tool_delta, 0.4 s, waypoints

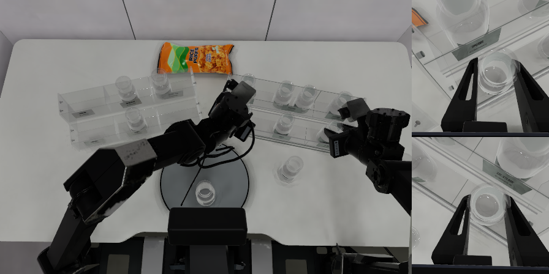R 309 773 314, -22 71 67, 95 -1 32, 34. L 90 771 363, 51 60 61, 77 1 -64, 35. Camera 865, -1 93 36, 100 1 0

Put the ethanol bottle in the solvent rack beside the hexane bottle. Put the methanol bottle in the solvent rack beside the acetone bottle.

R498500502499498500486 L496500503500499501485
